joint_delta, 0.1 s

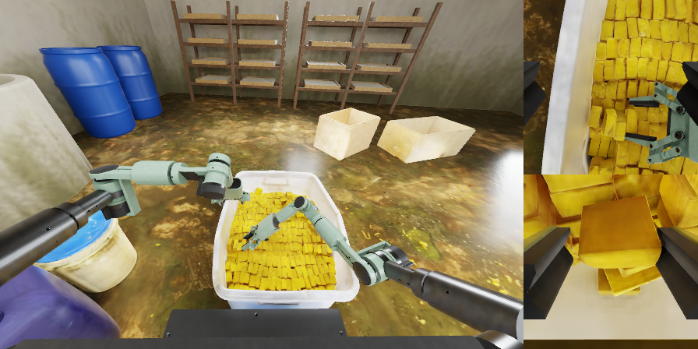R joints 140 -99 -87 -34 48 76 108, 569 55 261, -11 70 -71, -97 7 22, 49. L joints 13 83 -16 -93 -51 98 -98, 624 105 473, 42 2 -91, 8 -100 1, 74. Torso joints 159. Base. Camera 102 -2 1027, 79 -2 -61, -1 -100 2

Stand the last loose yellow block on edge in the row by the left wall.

R503500500475499521523502 L500500500500500500500502 B500500500
